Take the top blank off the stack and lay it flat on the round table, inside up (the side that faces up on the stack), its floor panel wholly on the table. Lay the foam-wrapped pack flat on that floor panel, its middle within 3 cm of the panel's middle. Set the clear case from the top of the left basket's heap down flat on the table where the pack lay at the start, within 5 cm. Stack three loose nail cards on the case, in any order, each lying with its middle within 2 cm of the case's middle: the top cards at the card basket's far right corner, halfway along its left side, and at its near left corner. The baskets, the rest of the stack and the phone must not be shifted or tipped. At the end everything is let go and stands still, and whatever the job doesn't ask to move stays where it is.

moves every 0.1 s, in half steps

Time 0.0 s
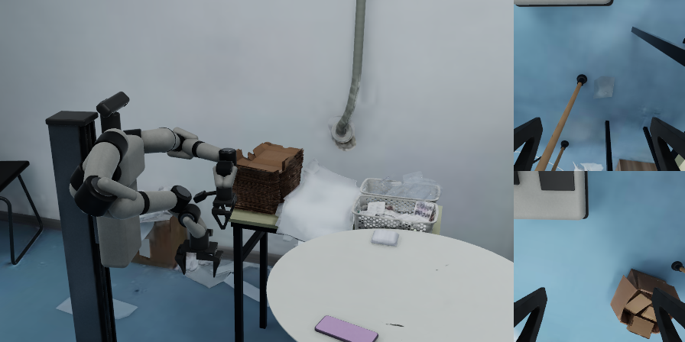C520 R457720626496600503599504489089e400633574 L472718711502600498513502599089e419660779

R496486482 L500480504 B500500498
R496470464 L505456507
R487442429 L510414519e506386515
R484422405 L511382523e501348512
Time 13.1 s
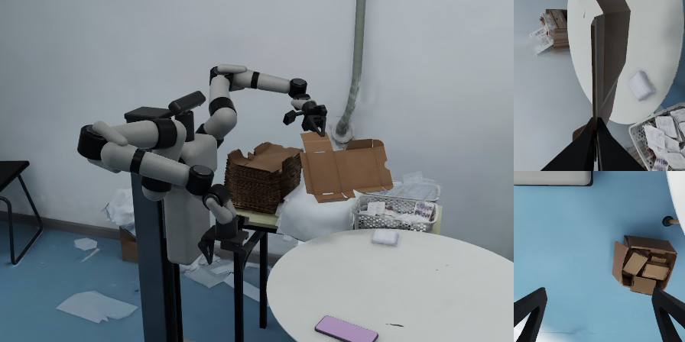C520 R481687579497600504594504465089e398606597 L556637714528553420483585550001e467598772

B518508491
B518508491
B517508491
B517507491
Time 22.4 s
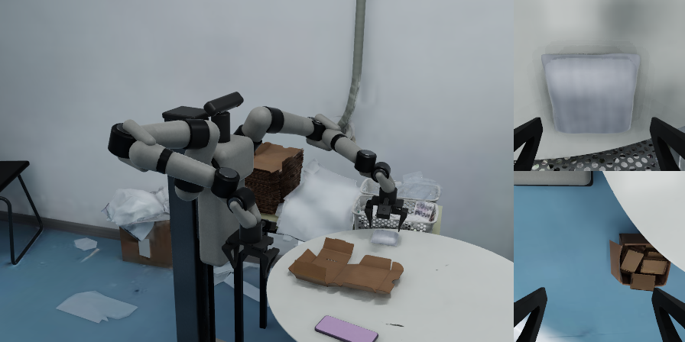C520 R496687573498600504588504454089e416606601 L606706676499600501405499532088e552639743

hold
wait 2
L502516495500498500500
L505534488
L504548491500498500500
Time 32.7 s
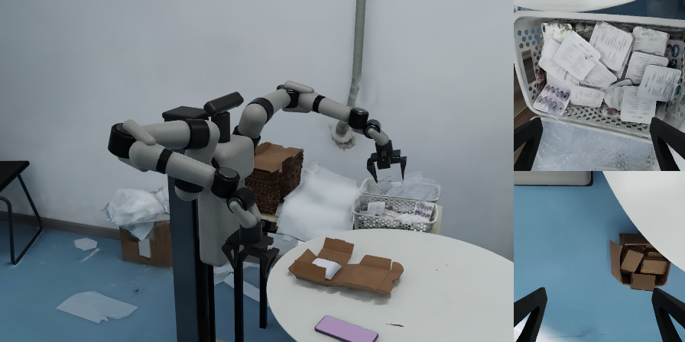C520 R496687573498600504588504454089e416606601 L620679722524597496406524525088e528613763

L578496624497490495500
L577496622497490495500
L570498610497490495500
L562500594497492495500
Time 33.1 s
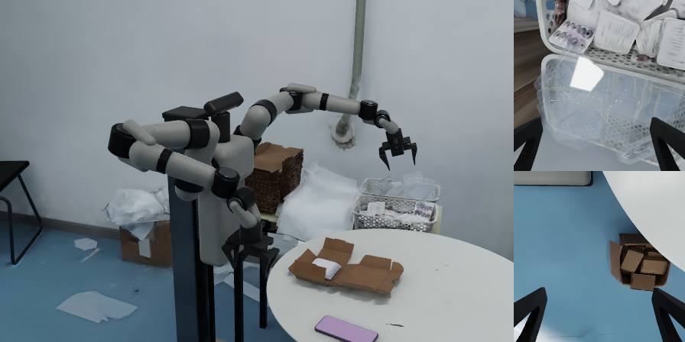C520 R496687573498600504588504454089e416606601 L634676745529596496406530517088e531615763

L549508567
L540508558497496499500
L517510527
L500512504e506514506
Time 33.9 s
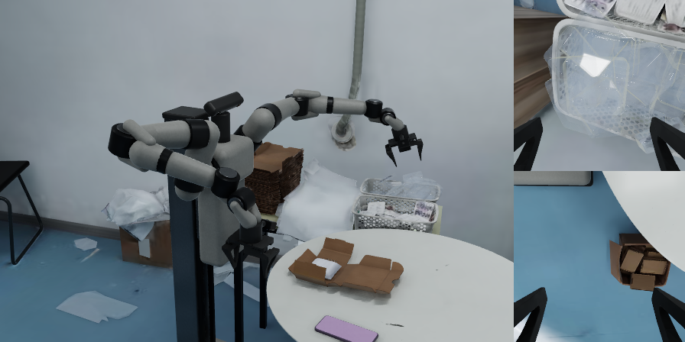C520 R496687573498600504589504454089e417606601 L643676756532595495407532514088e536620761

L497502490
L497502495
hold
hold
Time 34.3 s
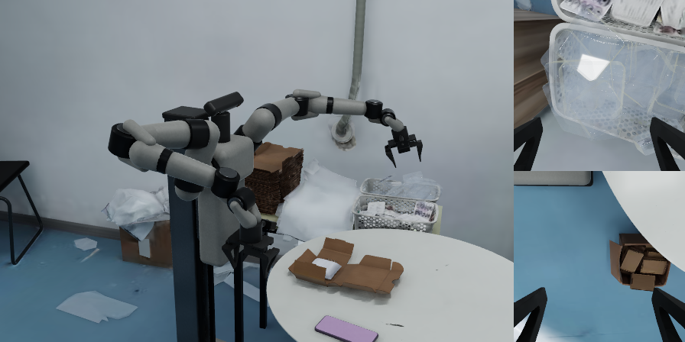C520 R496687573498600504589504454089e417606601 L643676756531595495406531516088e536621761

hold
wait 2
L508514498
L515530499
L525554500
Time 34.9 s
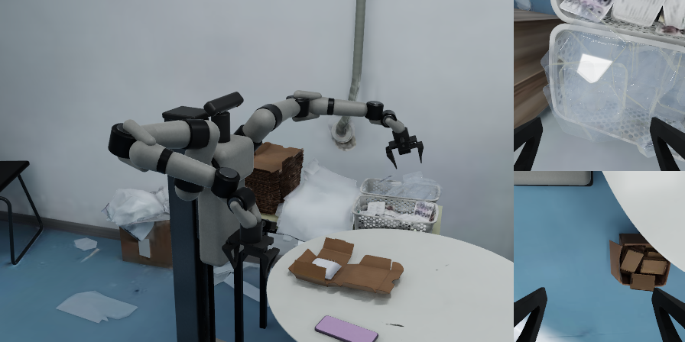C520 R496687573498600504589504454089e417606601 L644679755531595495406531517088e538622761

L530574502500496500500
L526566506
L518550504
L514526509
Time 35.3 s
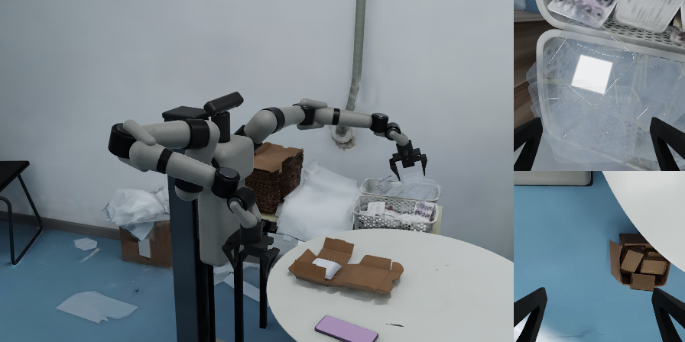C520 R496687573498600504589504454089e417606601 L647690754530595496406530517088e542629758

L510514510
L508506511499496498473
L507504512499496498473
L504504512499498498485
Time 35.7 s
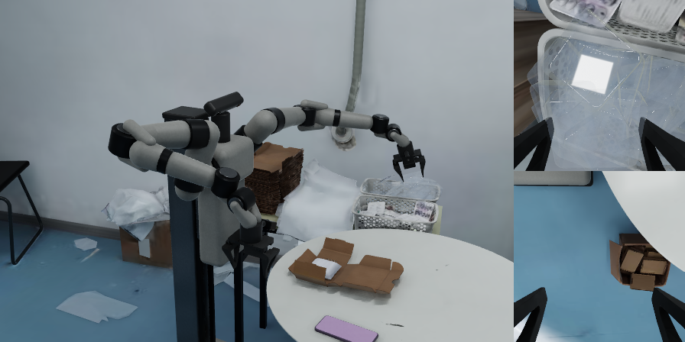C520 R496687573498600504589504454089e417606601 L648691754531595496406531516070e543630758

L502506512499498498493
L502506512499496498493
L504504512499496498493
L501504511
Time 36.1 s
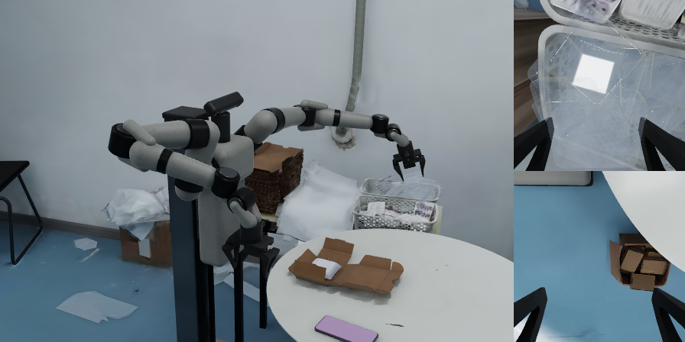C520 R497687573498600504589504454089e417606601 L649691755531595496406532515070e543630758

L501504506
hold
hold
L497484499500500500504
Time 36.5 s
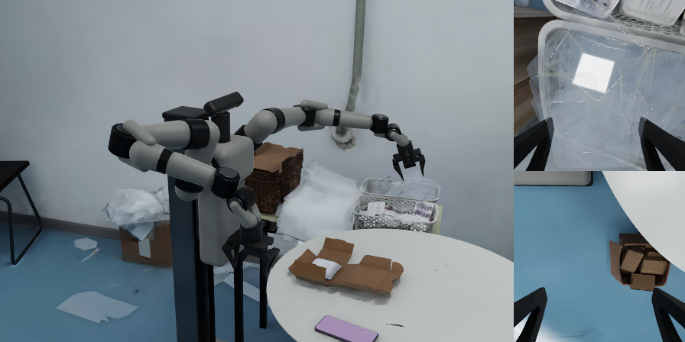C520 R497687573498600504589504454089e417606601 L649691756532595496406532515070e543629758

L493464499
L483444484499502503500
L475426470502502504500
L464450429501504506500
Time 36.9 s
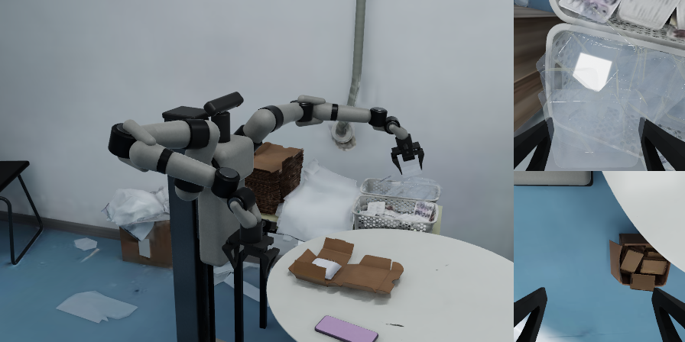C520 R497687573498600504589504454089e417606601 L646684755530595496406531514070e541625759

L452486403500504509500
L440512380500506513500
L435520367501506515500
L434514360501506515500
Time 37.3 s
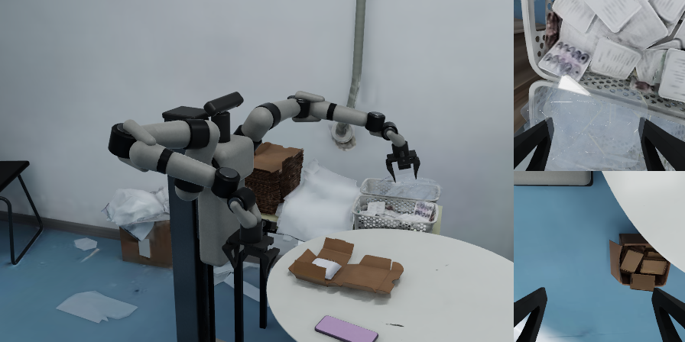C520 R497687573498600504589504454089e417606601 L636685736523597498404523513070e538622760

L435514358500506513500
L433520354500506513500
L431520355501506515500
L431520358501508515500e537534467
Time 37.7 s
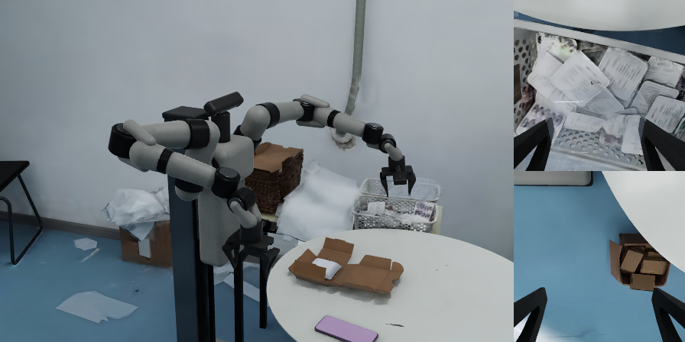C520 R497687573498600504589504454089e417606601 L623691708512599499402512513070e543625754

L431518358500508513500e542538459
L430528361501506515500
L428534362501506515500
L442540384499508512500
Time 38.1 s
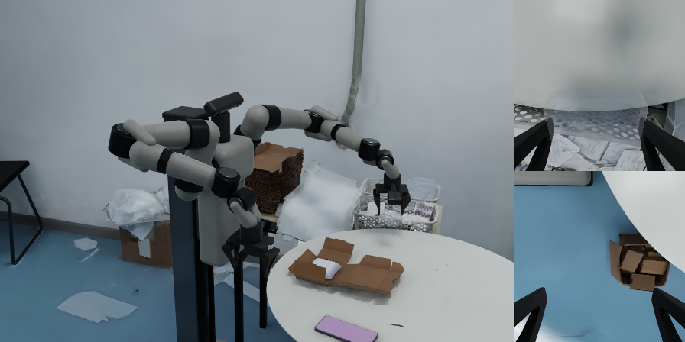C520 R497687573498600504589504454089e417606601 L611699683502600500401502514070e551633745

L458542413499508507500
L477558460
L491574491
L501564506
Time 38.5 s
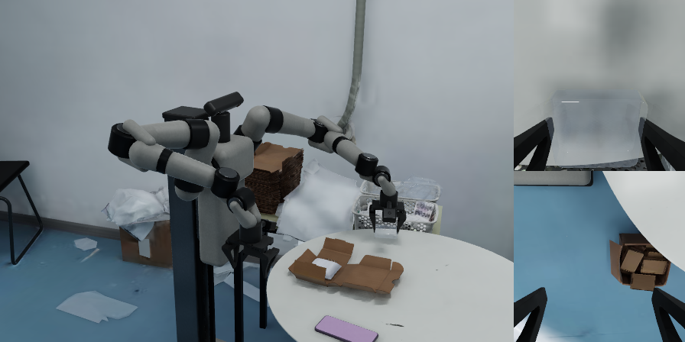C520 R496687573498600504588504454089e416606601 L607708674500600499401500517070e554639739

L500546504
L501518497
L501504497
hold
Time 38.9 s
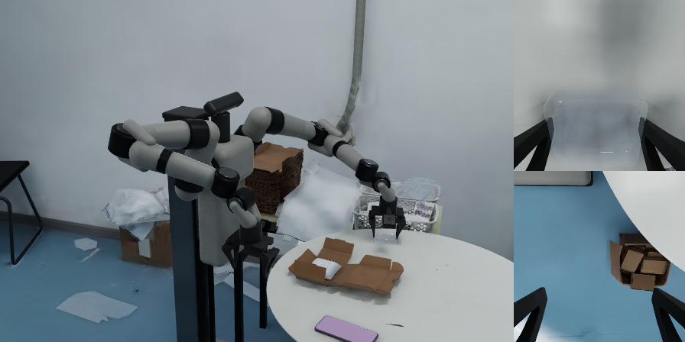C520 R496687573498600504588504454089e416606601 L607713675499600500401499516070e554642739

hold
L500502500500500500514
L500502500500500500513
L500478500500500500509
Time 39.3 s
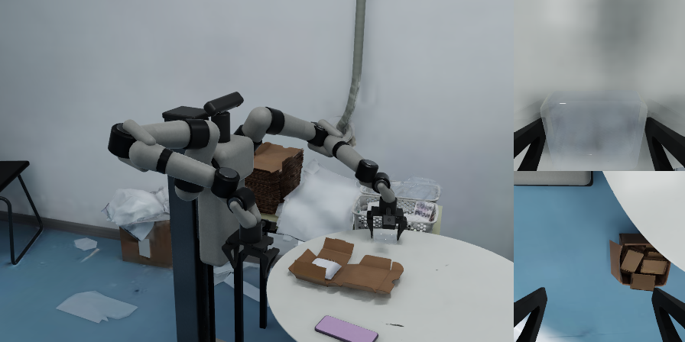C520 R496687573498600504588504454089e416606601 L607714675499600500401499516081e554642739

L502454499
L506422506499506498500
L510404515499512498500
L525424543500530500500
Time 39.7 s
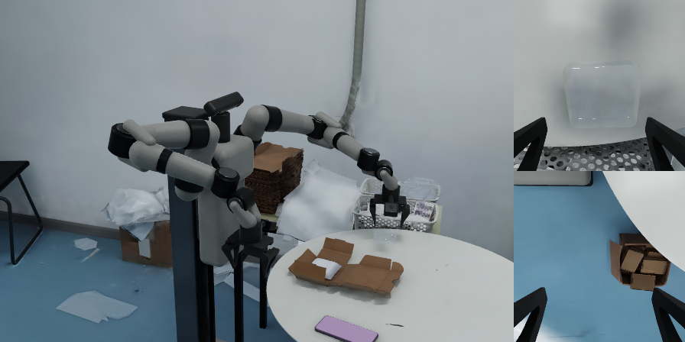C520 R496687573498600504588504454089e416606601 L609704677500600501402500519081e553636741

L542448561498548501500
L563478600501560502500
L579498630504566503500
L576512632504560503500
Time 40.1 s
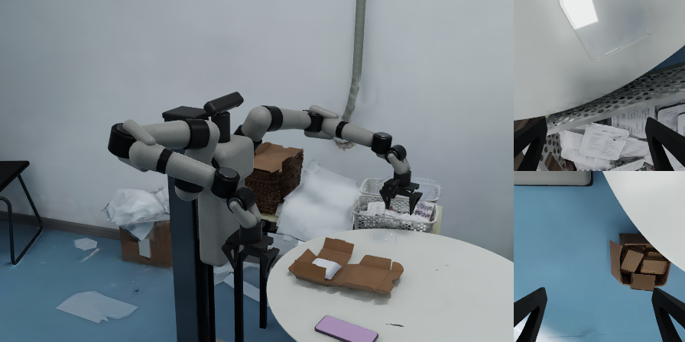C520 R496687573498600504588504454089e416606601 L623697695501600498424502564081e549633748

L569518620504554503500
L547526584504532503500
L527534547502512504500
L509522509501508502500e510506481
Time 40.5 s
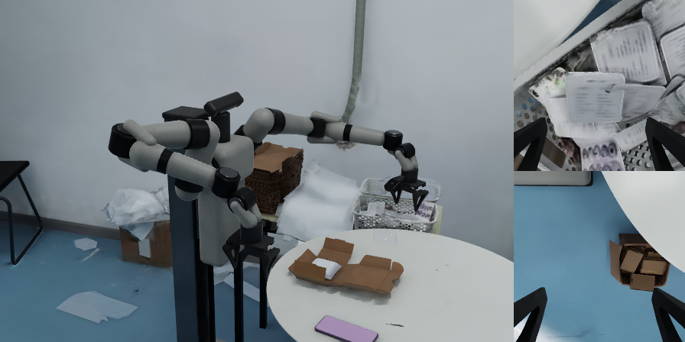C520 R497687573498600504589504454089e417606601 L632702711499600500438500578081e551638747

L504506503e505494488
L504488495
L506486494
L504490498
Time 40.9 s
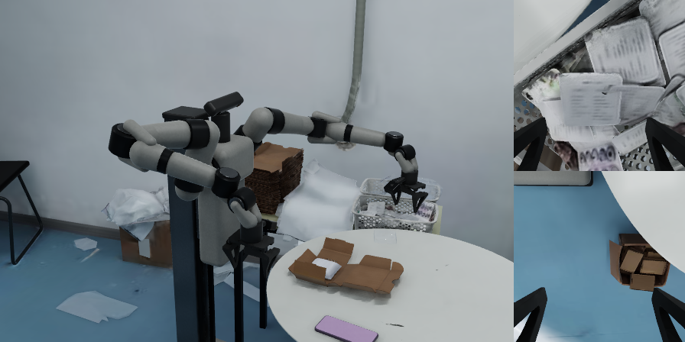C520 R497687573498600504589504454089e417606600 L632703711499600501438499579081e552637746

L504492498
L502494499
L502496499
hold
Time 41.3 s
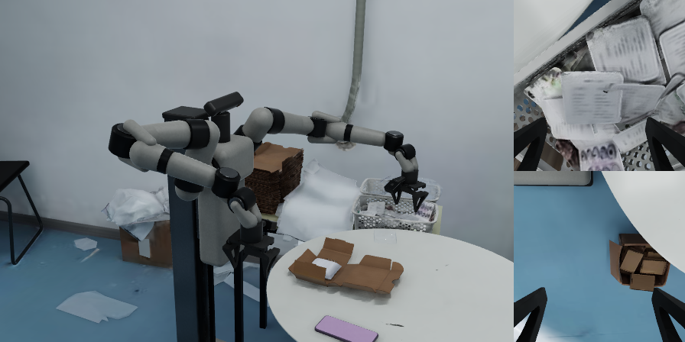C520 R497687573498600504589504454089e417606600 L632702711499600500438499579081e552637746

hold
L508512502500498500496
L514524504500496500500
L516544505500494500494
L514560504499494503500
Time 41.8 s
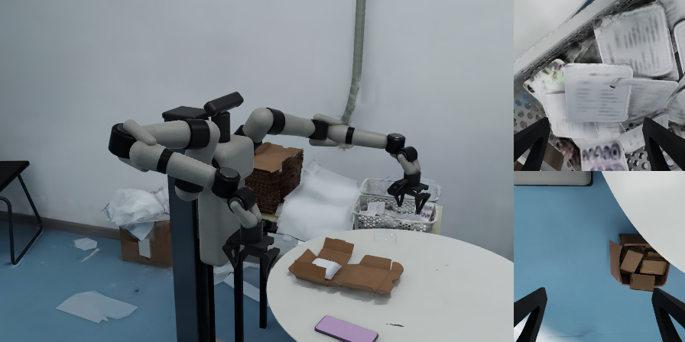C520 R497687573498600504589504454089e417606600 L636706712501600500436500577075e553640743

L505558502
L499546498
L499526498e503502489
L499518503e503496489
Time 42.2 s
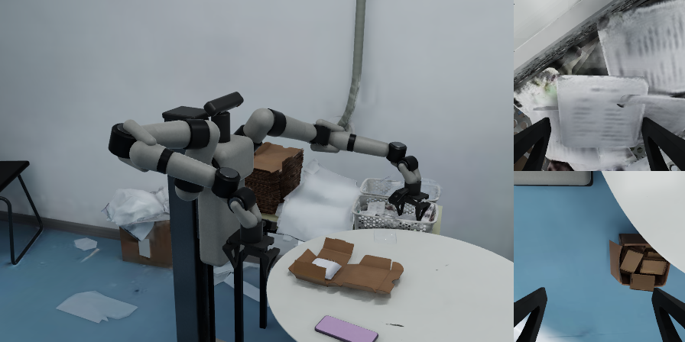C520 R497687573498600504589504454089e417606600 L636713712500600500435500576075e555643741

L499508503500500500477
L500502500500500500477
L497504504503500501488
L497504506503500501491
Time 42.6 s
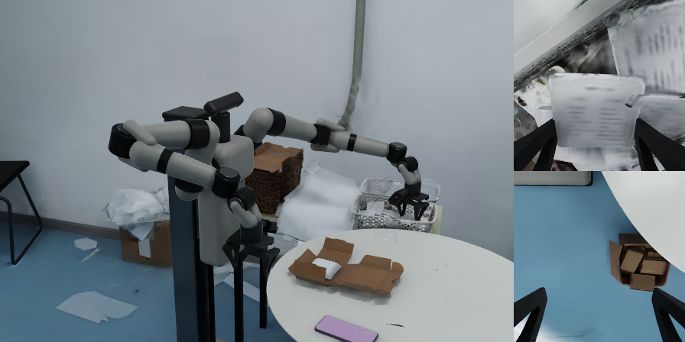C520 R497687573498600504589504454089e417606601 L636714711500600499436501577061e555643740

L497504506501500502491
L497504504501500502491
L497504504
L498504505
L497504504
L499502503
hold
L499482503501500502505
L500462504
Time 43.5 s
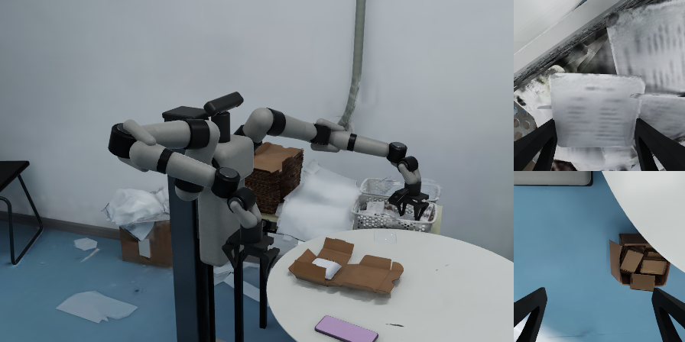C520 R497687573498600504589504454089e417606601 L636713711499600500436500577061e555642740

L497434499500498500500
L498414496499496498500
L480424472499484498500
L463442440496474497500
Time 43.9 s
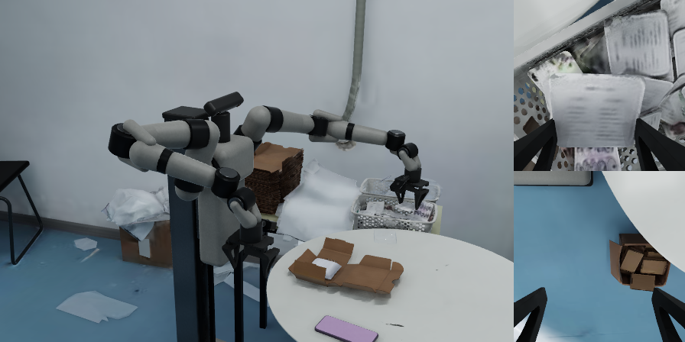C520 R497687573498600504589504454089e417606601 L633700711498600500427499569061e552634744

L434470411496462500500
L421484395493450499500
L412484382493446499500
L413484383493446499500
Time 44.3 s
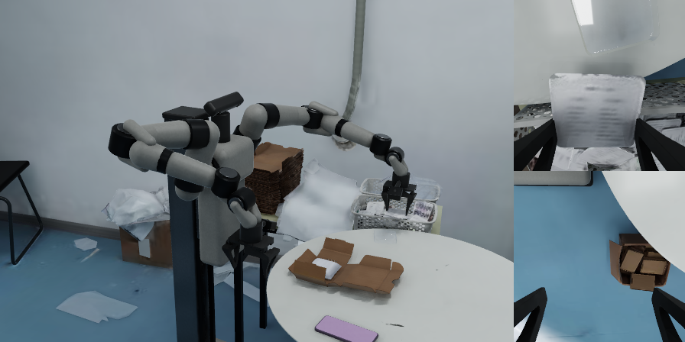C520 R497687573498600504589504454089e417606601 L618699693497600497406499535061e549628747

L427496398493456499500
L437514409493470499500
L460538442496486500500
L476556468
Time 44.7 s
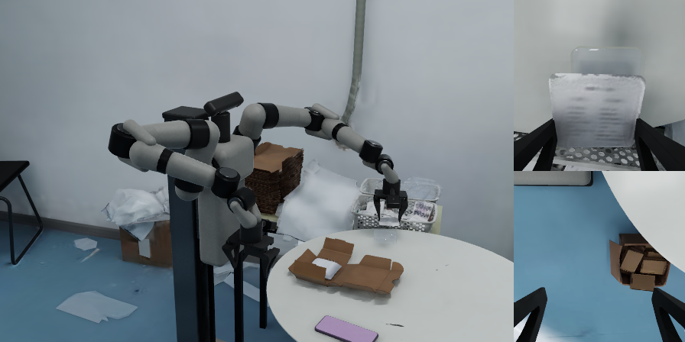C520 R497687573498600504589504454089e417606601 L611701681500600493401501514061e550629743

L485558485
L487548489
L492522486
L496506488
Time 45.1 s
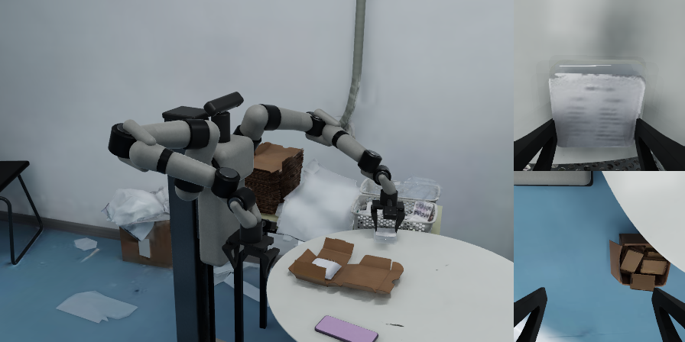C520 R497687573498600504589504454089e417606601 L608710680498600493401499515061e551634743

L498500492
L498498492
L498500492
L498500492
L498498492
L499500494
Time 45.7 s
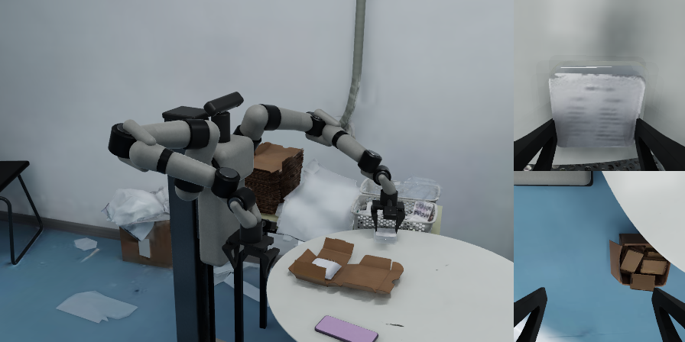C520 R497687573498600504589504454089e417606601 L608710680498600493401500515061e552634743

L500500496
hold
hold
hold
L500500500500500500514
